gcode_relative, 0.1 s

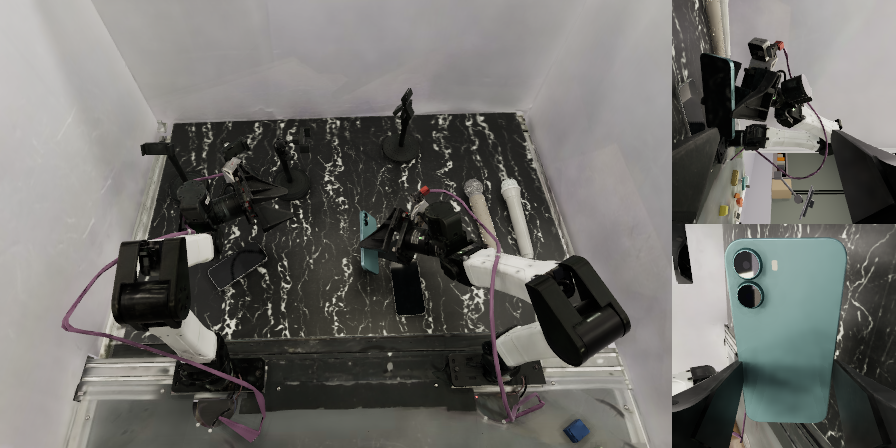R 263 -49 111, 46 77 -44, 7 -53 -85, 71. L 325 151 211, 38 -93 0, 0 0 100, 90. Camera -176 27 962, 51 1 -86, -2 -100 -2

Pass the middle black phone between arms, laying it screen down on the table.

T1 G91 G1 X-4.8 Y2.2 Z-8.5 A-4.0 B0.3 C0.1 S30.0
T2 G91 G1 X-0.1 Y-0.2 Z0.4 A0.0 B0.0 C0.0 S90.6
